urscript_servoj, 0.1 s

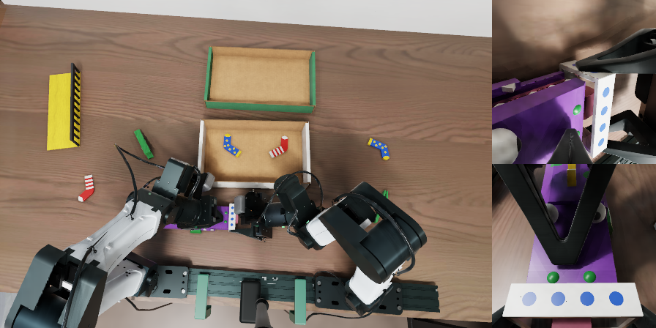R joints 43 107 20 48 -44 -28, 162 51 23, -5 89 -46, 100 4 -3, 63. L joints -21 73 21 -22 36 -29, 156 88 44, 2 -63 -78, 6 -78 63, 0. Camera 10 23 925, 31 1 -95, 6 -100 1
servoj([0.7423, 1.8756, 0.3499, 0.8329, -0.7724, -0.4845]) # right
rq_move(78) # right
servoj([-0.3682, 1.2662, 0.3732, -0.3918, 0.6198, -0.5069]) # left
rq_move(255) # left

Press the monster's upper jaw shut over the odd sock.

servoj([0.7277, 1.8970, 0.3389, 0.8642, -0.7887, -0.4923]) # right
rq_move(192) # right
servoj([-0.3300, 1.3107, 0.3613, -0.4557, 0.5562, -0.4220]) # left
